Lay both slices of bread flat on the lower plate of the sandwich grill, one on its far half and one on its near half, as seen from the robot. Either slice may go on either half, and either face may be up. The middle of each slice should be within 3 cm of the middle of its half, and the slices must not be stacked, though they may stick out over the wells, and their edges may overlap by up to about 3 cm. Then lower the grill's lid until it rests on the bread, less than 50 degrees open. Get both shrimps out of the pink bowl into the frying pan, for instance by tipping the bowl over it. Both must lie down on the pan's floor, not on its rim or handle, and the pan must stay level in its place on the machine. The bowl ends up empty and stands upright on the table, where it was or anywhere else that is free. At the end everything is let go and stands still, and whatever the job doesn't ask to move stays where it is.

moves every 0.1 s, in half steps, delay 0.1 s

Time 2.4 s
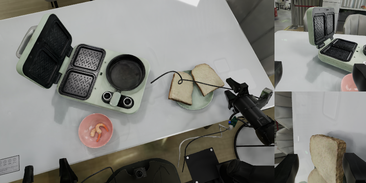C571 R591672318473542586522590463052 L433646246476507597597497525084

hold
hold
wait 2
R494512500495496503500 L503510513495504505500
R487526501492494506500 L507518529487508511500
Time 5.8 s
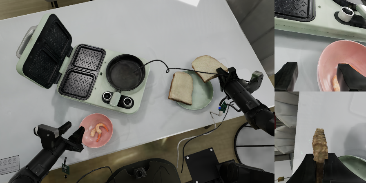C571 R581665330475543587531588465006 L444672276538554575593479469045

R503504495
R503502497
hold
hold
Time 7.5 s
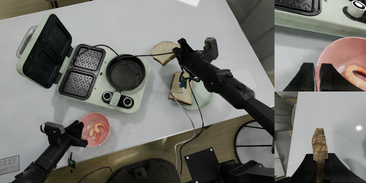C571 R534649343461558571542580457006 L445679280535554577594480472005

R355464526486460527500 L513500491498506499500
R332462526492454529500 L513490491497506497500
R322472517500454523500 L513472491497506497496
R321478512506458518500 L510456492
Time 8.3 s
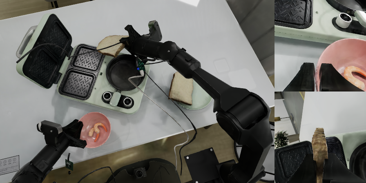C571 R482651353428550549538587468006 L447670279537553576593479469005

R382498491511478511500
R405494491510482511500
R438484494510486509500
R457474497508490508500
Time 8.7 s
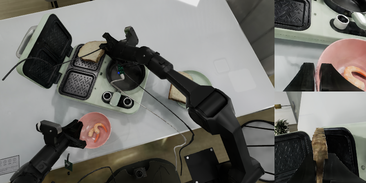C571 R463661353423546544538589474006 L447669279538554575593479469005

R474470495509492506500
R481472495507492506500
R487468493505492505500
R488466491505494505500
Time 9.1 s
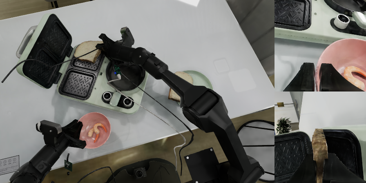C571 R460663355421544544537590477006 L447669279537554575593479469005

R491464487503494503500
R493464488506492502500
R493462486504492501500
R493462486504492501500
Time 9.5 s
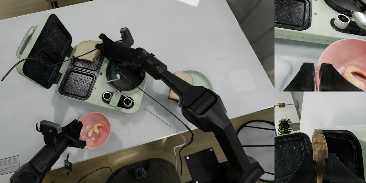C571 R459663355421543544536590476006 L447669279537554575593479469005

R495464486504492501500
R495466486503494503500
R494470490501496502500
R497476495
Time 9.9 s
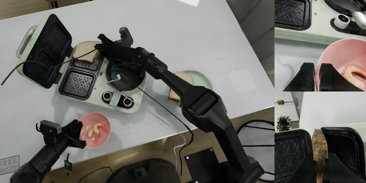C571 R459662354420543542537590478006 L447669279537554575593479469005

R500480500
R503482505
R502488507
R502494507
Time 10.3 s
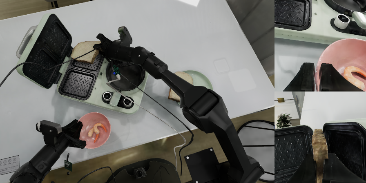C571 R458660353420543541537590479006 L447669279537554575593479469005

R501498504
hold
hold
R501502504
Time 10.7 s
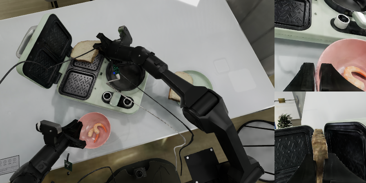C571 R458659353419543541537590478006 L447669279537554575593479469005

hold
hold
hold
R500504500
hold
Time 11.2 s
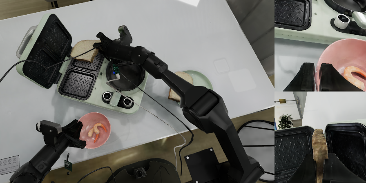C571 R458659353420542542536591479006 L447669279537554575593479469005

hold
R502504501
R500508500
R500512500
R498514499500498500540
R498518499500498500540
R499520498498498499531
R501520498498500499512
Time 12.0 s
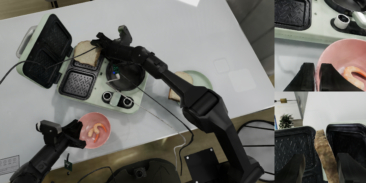C571 R458659353419541542536591480041 L447669279537554575593479469005

R510520492
R518520488
R533502478502494492500
R546474473509490490500
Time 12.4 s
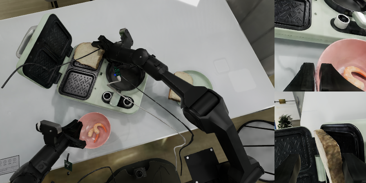C571 R459663352420542542537591479048 L447669279537554575593479469004

R568450462517482476500
R583442452522476464500
R601452432525470445500
R613470416527468431500
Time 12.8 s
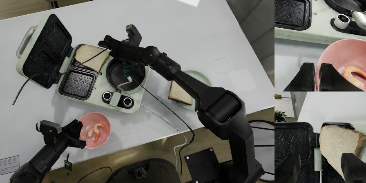C571 R470653347422548541549587492048 L447669279537554575593479469004

R624500409526470416500 L505470512513504507497
R632522409526474410500 L512440524525510515497
R629544410525480407500 L521402547541518525497
R623556411527482406500 L531380562550524530497
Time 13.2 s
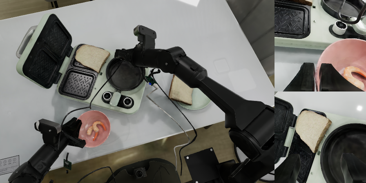C571 R489646333441570540580558517048 L448664281537550578593486465004

R617568417529482406500 L538372584552528528497
R615574427531480405500 L544372599551530526497
R610580436535476406500 L550390615548530521497
R606582443537474406500 L555412626543530518497
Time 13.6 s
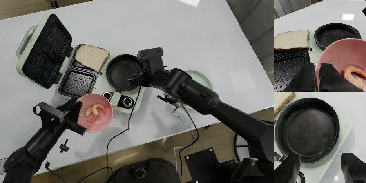C571 R507651317472583548593512534048 L453645295543535583585514450004

R602584452539470407500 L558440640536526514497
R598584458542466406500 L560456646530524510497
R591584468541462407500 L561476651526522505497
R587582476543460408500 L559486650524520502497
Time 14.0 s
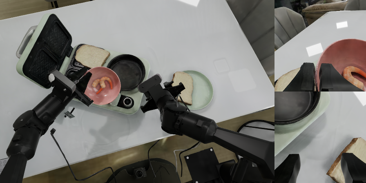C571 R519661307495578562580466549048 L461638319554525580574532441004

R578572488539464417500 L560492646525518500497
R571564498535468424500 L562490641527516499497
R554546508526480443500 L561480620535514501497
R544530514520492458500 L556466600543512503497
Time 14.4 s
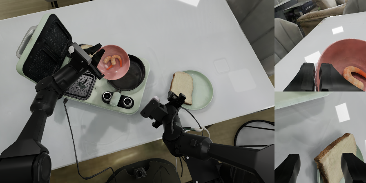C571 R526670301501568573554438557048 L470645344561520576567539436004

R537518516517500467500 L547446558550508513497
R539516519516504471500 L538426522558506522497
R541516517514504471500 L528416481567500534497
R541516517514504471500 L522416456571496544497
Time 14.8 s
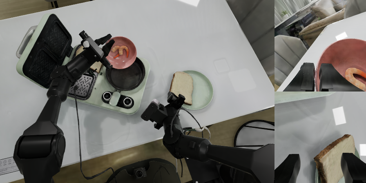C571 R527672301501566575549434557048 L477647354566510575558558442005

R535512516513504474500 L523420438573492551497
R527502514511504482500 L524420432575488553497
R520496510507504489500 L531422430573488552497
R513494506506504493500 L533424430573488551497
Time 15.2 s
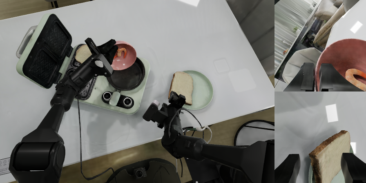C571 R530674303508563578542428554048 L481645346563505577535587466005

R508496502 L538426436568490547497
R504498501 L539430440563492544497
L537434448556492538497
L533438453553494535497
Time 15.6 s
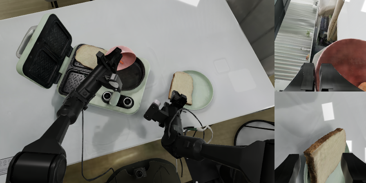C571 R532673303510561579541425552048 L486645337560502580506600493004

L532442457550494532497
L532444459550494532497
L533446461548494531497
L533448461546494531497
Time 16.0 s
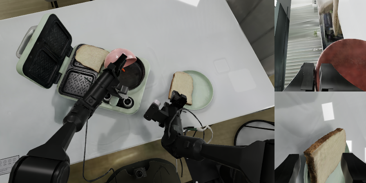C571 R532673303510561579541425552048 L490646332558501582483598511004

L528448466541496525497
L525446469538498520497
L517440476530500510497
L513436481525502500497
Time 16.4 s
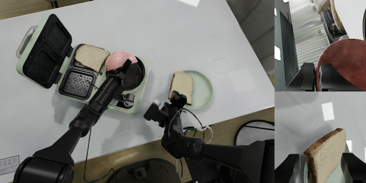C571 R532673303510561579541425552048 L493648329556501583466591522004

L510434484520504495497
L510434484518504494497
L510436484518504494497
L510436484518504494497
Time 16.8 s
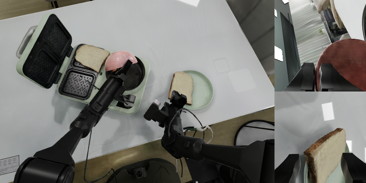C571 R532673303510561579541425552048 L493647329556500583464590524004

L509446488516504494497
L506468493509502496497
L503488497
hold
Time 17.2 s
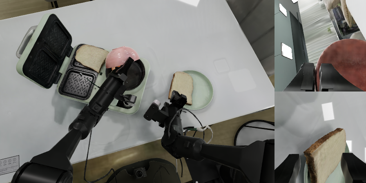C571 R532673303510561579541425552048 L495640327557492582467589531004

hold
L498504501
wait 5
R501514502497500495500 L478484488489500487497
R503528505497498489500 L457464474482502475497
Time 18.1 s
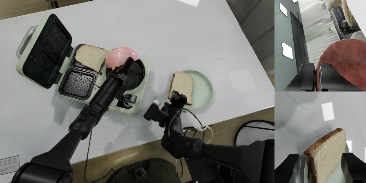C571 R532674303510561579541425552048 L495639327557492582467589531004

R504542509493496486500 L428446452468502456497
R503550513494496484500 L409440437459502446497
R503544519495496488500 L397458419448498439497
R502538525494496492500 L392478409443496435497
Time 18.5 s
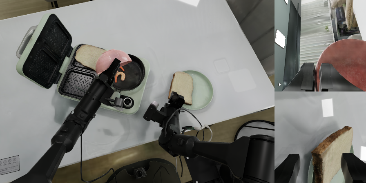C571 R533680304515562577534423555048 L483629319554491584490598517004

R504524532 L391514403437490434497
R504514538 L393540403433486433497
R506506539 L404570410431480432497
R507506535 L411590416430478430497
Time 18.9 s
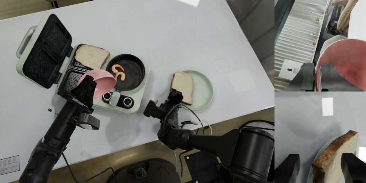C571 R533683309515562577531423555048 L466625301546498589527596489004

R506498524 L421610429430474430497
R504492518 L429622440428472429497
R503482511 L442630454428472429497
R504470509 L448636461428472429497
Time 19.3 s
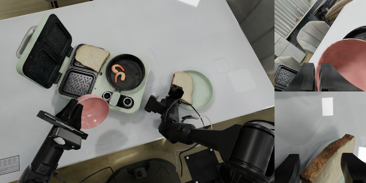C571 R534683313516562577530423556048 L455637287535513593562571467004

R507460512499502504482 L460640471425474431497
R510456515500502506482 L467644477425474431497
R514458516500502506476 L476648483425476432497
R514462516498502506485 L479648486426476435497
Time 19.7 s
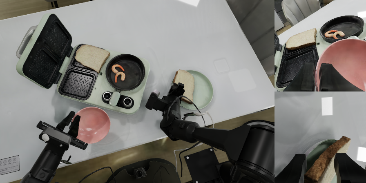C571 R536679315516562577530423556029 L450653282531531590586531460004

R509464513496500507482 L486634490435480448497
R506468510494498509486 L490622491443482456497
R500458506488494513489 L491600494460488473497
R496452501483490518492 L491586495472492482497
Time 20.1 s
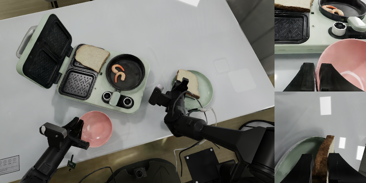C571 R538673318516562577531423556015 L449668280534546582593494465004

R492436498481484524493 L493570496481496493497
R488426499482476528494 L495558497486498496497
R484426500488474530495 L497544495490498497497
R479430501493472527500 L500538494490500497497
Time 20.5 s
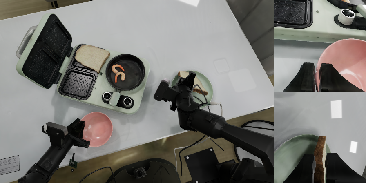C571 R540664317507571570534432565008 L447675281533550580594489468004

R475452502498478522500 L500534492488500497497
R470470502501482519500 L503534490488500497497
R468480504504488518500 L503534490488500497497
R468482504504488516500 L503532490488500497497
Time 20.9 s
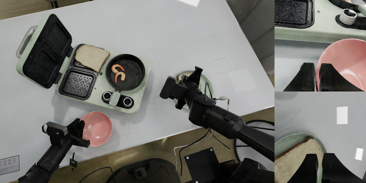C571 R541659317501573568533436569004 L447675281533550580594489468004

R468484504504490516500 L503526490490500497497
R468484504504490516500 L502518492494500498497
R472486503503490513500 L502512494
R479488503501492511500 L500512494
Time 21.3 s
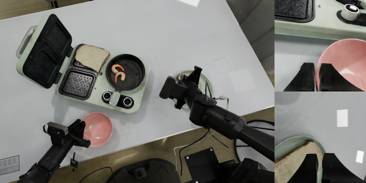C571 R540658317497573569534436569004 L447677281534551579594486469004

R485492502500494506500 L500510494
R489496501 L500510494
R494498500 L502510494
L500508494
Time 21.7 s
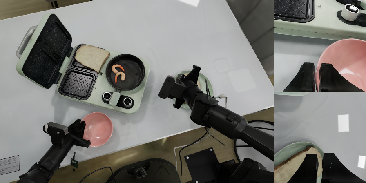C571 R538657317493572569534437570004 L447677281534551579594485469004

L500508494
L500508494
R522510495495512511500 L502508494
R545518493489524520500 L501508496
R571532490483542535500 L501506496
R587544486478554544500 L499506496
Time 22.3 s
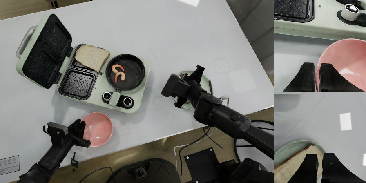C571 R541658318493573568543441569004 L447677281534551579594485469004

R588550486476564550496 L499506496
R584552487477568554500 L499506496
R580554488479572555500 L499506496
R575558489481574555500 L499506496
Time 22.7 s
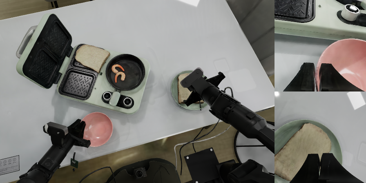C571 R556664316496579561577463552000 L447678281534551579594485469004

R569560489482572553500 L501506496
R564564492483570549500 L501506496
R550566492481560540500 L499506496
R537572493477550531500 L499506496
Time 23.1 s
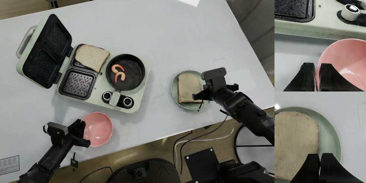C571 R569671316499584555598489519000 L447678281534551579594485469004

R520572495478532519500 L499506496
R508568494478520511500 L501506496
R499558498484510506500 L501506496
R496550499488506505500 L501506496
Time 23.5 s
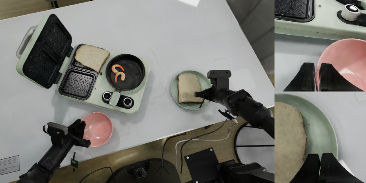C571 R573681315500590545600498503000 L447678281534551579594485469004

R491538502493506504500 L499506496
R489530503497506505500 L499506496
R485520502499504504514 L499506496
R481516501499502504507 L499506496
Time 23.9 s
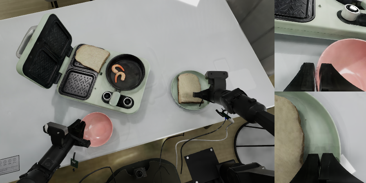C571 R573685315501591541600499500002 L447678281534551579594485469004

R480512499499500504512 L499506496
R480512499499500504507 L501506496
R480510499499500504516 L501506496
R480512499499502504511 L501506496
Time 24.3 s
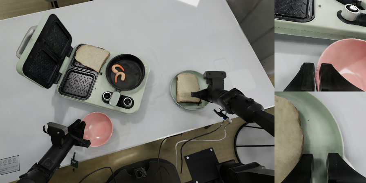C571 R571686315501591542600499500016 L447678281534551579594485469004

R482512499497502503512 L499506496
R484512498497502503507 L499506496
R488512497 L499506496
R491512494 L499506496
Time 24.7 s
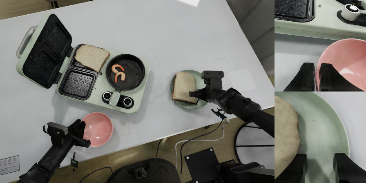C571 R569686316500591542600500500030 L447678281534551579594485469004

R493512494 L499506496
R493512494 L501506496
R495512495 L501506496
R495510495 L501506496
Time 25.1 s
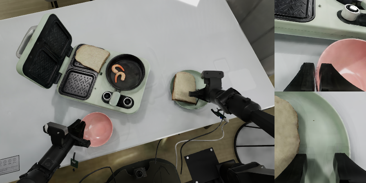C571 R569686315500591542600500500030 L447678281534551579594485469004

R497508495 L499506496
R499506498 L499506496
R499504498 L499506496
R501504498 L501506496
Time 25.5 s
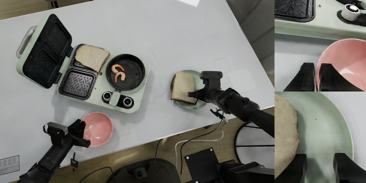C571 R568687315500591541600500500030 L447678281534551579594485469004

R501504496 L501506496
L501506496
L499506496
L499506496
L499506496
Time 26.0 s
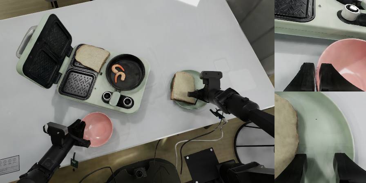C571 R568687315499591541600501500030 L447678281534551579594485469004

L499506496
L499506496
R499500498500500500505 L501504496498500501514
R496500499500500500505 L501504496498500499506
R494500498500500500514 L499498498498500499519
R492500498499500498511 L497480510504502499513
R490500499499498498516 L495464511507502498519
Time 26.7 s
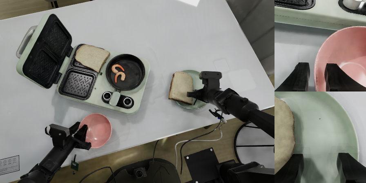C571 R567687315499591542600502499041 L448681278534555576594485470021

R490498499499498496511 L491450510509500498511
R491496502499498496515 L496430514517504505506
R491494502499500496510 L504418518522510512500
R493492502501500498515 L531412525533522525500
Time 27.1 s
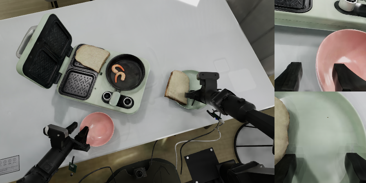C571 R565687315499591541600502500060 L448677277535555576593487467035

R493490504501500498510 L552412530541532534500
R497488505501500498507 L586420535549544542509
R498486506 L605426542556550548509
R500480508502500499492 L622432549559552551513
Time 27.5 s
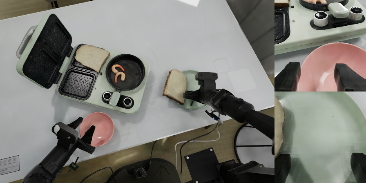C571 R564687314499591541600501500072 L457669279541550576584512447041

R502472509504500499491 L629436553561552549509
R506454508512500501490 L636444557561550549513
R510436511520502503495 L642450556562548547509
R529420508526508505500 L650456558564544548513
